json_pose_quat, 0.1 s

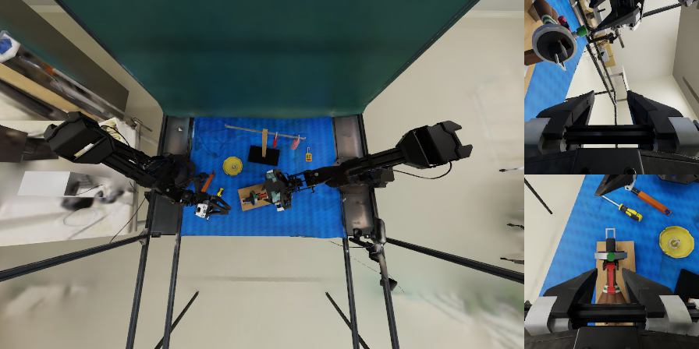R -119 -5 198, -18 67 -71, 97 26 0, 33. L -181 144 201, -25 -97 -7, -27 0 96, 40. Camera -158 7 802, 20 0 -98, 1 -100 0
{"right": {"position": [-0.119, -0.005, 0.198], "rotation": [0.301, -0.563, -0.735, -0.229], "gripper": 0.033}, "left": {"position": [-0.181, 0.144, 0.201], "rotation": [0.683, 0.707, -0.184, 0.004], "gripper": 0.040}}

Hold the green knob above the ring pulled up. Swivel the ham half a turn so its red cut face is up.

{"right": {"position": [-0.119, -0.006, 0.198], "gripper": 0.034}, "left": {"position": [-0.161, 0.132, 0.175], "rotation": [0.639, 0.766, -0.058, 0.042], "gripper": 0.041}}
